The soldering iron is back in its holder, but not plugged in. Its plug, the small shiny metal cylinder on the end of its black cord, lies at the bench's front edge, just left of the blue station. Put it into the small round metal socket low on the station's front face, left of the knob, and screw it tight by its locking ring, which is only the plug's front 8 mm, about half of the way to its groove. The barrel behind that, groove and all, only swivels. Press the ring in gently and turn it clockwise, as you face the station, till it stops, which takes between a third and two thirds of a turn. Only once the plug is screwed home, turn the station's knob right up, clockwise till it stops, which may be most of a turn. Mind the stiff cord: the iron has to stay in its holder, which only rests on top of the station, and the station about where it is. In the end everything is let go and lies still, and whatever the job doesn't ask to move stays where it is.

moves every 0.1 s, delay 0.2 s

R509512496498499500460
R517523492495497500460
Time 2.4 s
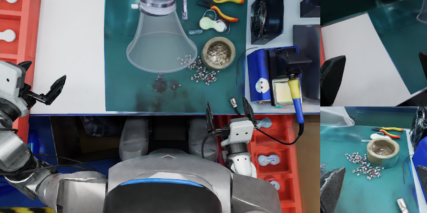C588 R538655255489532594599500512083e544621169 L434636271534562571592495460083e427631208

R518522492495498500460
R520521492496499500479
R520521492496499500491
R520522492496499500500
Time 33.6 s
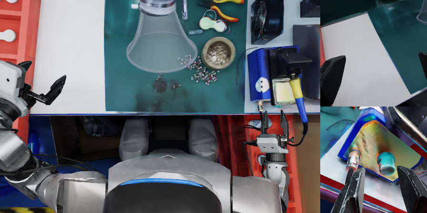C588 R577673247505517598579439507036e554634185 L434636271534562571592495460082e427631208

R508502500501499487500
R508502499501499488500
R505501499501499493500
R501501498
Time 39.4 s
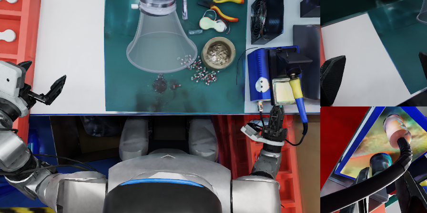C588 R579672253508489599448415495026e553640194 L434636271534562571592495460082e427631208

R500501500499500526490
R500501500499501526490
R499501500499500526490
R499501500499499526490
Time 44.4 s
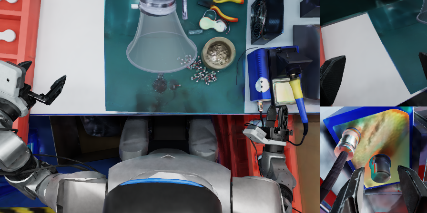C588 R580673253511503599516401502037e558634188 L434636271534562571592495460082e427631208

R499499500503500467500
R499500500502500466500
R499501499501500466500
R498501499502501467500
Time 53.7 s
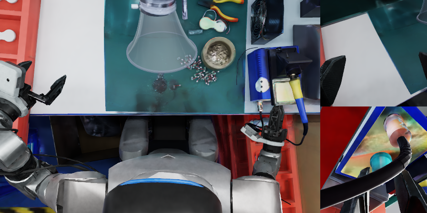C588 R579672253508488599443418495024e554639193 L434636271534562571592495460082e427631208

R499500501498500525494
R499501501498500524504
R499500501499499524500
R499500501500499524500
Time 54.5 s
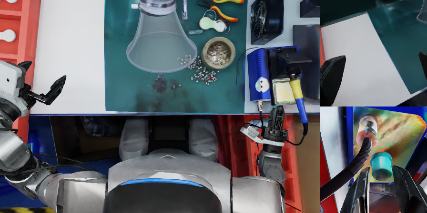C588 R580673253512498599493400499024e557635189 L434636271534562571592495460082e427631208

R499500500499499525500
R499500500498499525500
R499500500498499525500
R499500500499500525500
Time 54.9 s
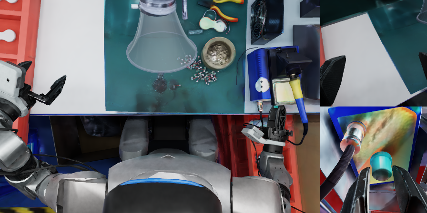C588 R580673253512504599521402501024e558634188 L434636271534562571592495460082e427631208

R499500500500500525500
R499500500500500524500
R499499500499500525500
R499499500498499524500
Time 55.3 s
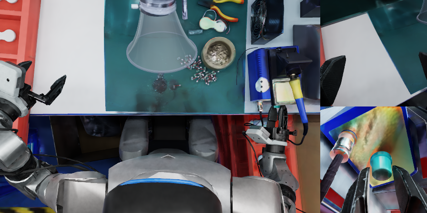C588 R580674253510509599547412503024e560633188 L434636271534562571592495460082e427631208

R499500500498499524500
R499499500499499524500
R499499500499500524500
R500500500500500500500
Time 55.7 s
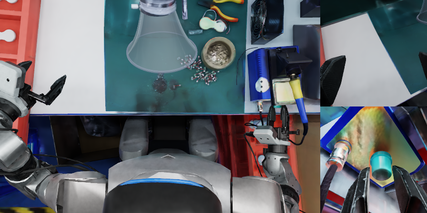C588 R580674253507515599572431506024e561632189 L434636271534562571592495460082e427631208

R500500500500500500500
hold
R500500500499499503500
hold
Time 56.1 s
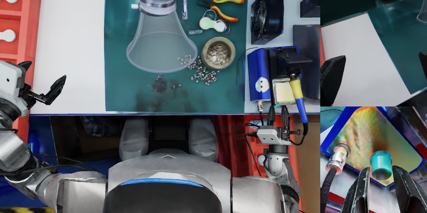C588 R580674253507515599573432506024e561633190 L434636271534562571592495460082e427631208

hold
hold
R500500500500500507500
R500500500499500512500
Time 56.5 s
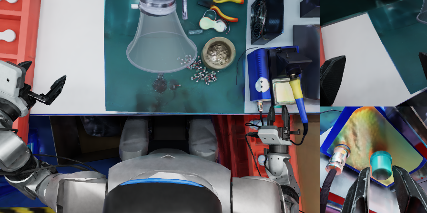C588 R580674253506516599574433506024e562633190 L434636271534562571592495460082e427631208

R500500500499500510500
R500499500500500505500
hold
hold
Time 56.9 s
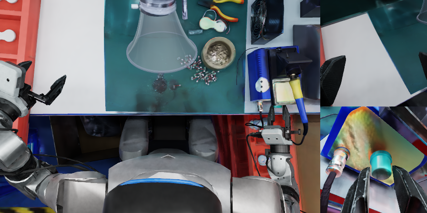C588 R580674253505518598580441507024e562632190 L434636271534562571592495460082e427631208

hold
R499499499500499501514
R499498499500499501514
R501497494500500500510
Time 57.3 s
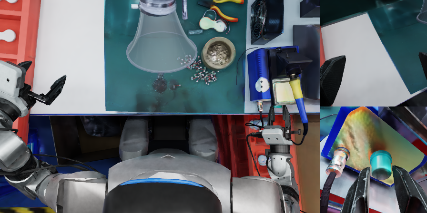C588 R580674253504518598581441508028e562632190 L434636271534562571592495460082e427631208

R503496490
R501495487500501500500
R499494487500501501500
R493490489499501504500
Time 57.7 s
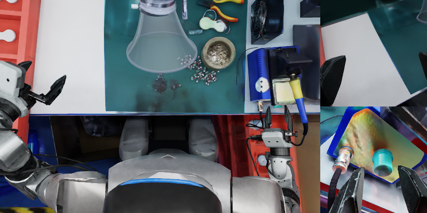C588 R579674250503519598581442509038e562631187 L434636271534562571592495460082e427631208

R487487492499502506500
R477488496498503510500
R471488499498503512500
R466490500497503514500
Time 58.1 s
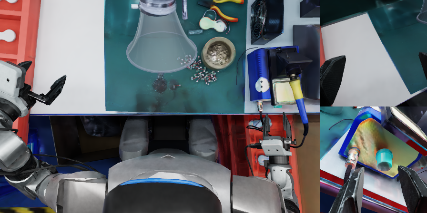C588 R575671245503522598585448509038e560626181 L434636271534562571592495460082e427631208

R467492500498502513500
R470494500498502511500
R480497500499501507500
R484497499499501505500
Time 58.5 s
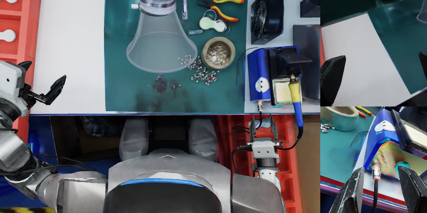C588 R563668244501526597592462509038e556621174 L434636271534562571592495460082e427631208

R485498499499501505500
R485499498499501505500
R487499499499501504500
R489499498499501503500
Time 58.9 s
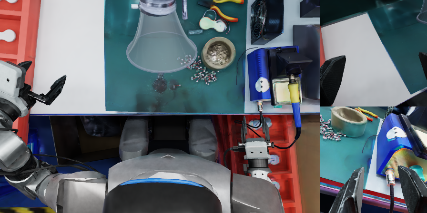C588 R559667244500527596594467509038e554620172 L434636271534562571592495460082e427631208

R489499498499501503500
R490499498
R490499498499501503500
R491499498
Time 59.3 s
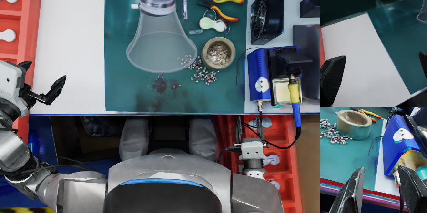C588 R556667244500528596595471509038e553620171 L434636271534562571592495460082e427631208

R494499499
R496500499
R497500499
R498500499
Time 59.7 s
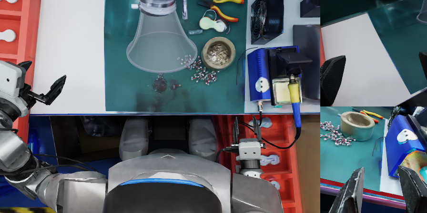C588 R554667244500528596596473509038e552619171 L434636271534562571592495460082e427631208

R498500499
R498500499
R498500499
hold
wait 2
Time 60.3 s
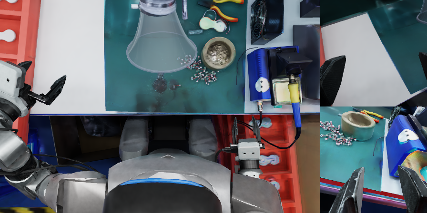C588 R553667243500529596596473508038e552619171 L434636271534562571592495460082e427631208

hold
hold
hold
hold
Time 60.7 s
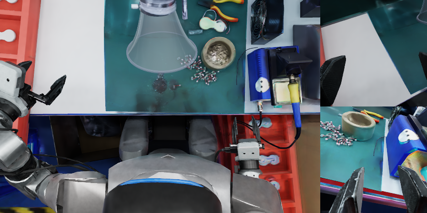C588 R553667243500529596596473508038e552619171 L434636271534562571592495460082e427631208

hold
hold
hold
hold
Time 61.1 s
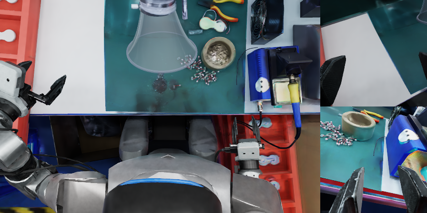C588 R553667243500529596596473508038e552619171 L434636271534562571592495460082e427631208

hold
hold
hold
hold
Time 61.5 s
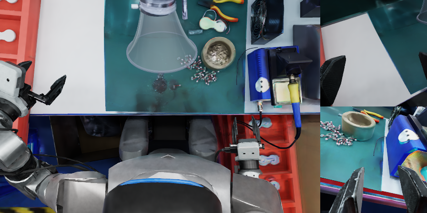C588 R553667243500529596596473508038e552619171 L434636271534562571592495460082e427631208

done
